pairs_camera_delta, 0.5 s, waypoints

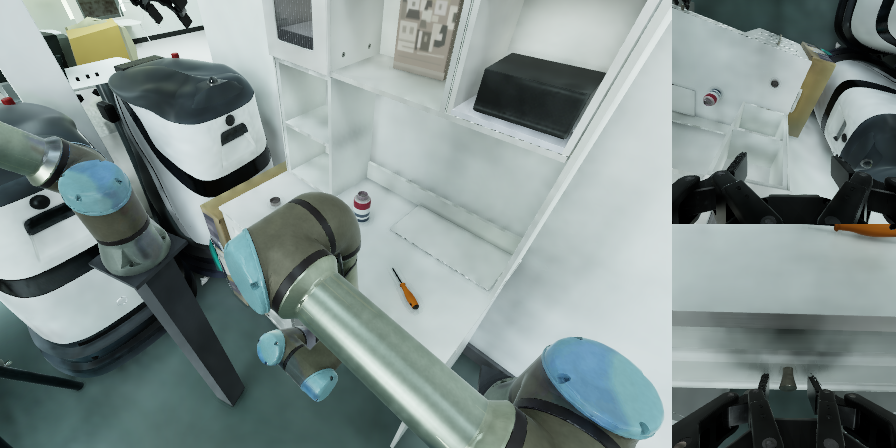R -1 342 1024, 50 16 85, 72 48 -50, 45. L -384 -478 765, 22 33 92, -90 -30 32, 88. Camera 870, 0 -72 -70

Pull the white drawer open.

R: position x=+4 y=+0 z=+7 rotation rx=-0.1 ry=+0.1 rz=-0.1 grip=-1
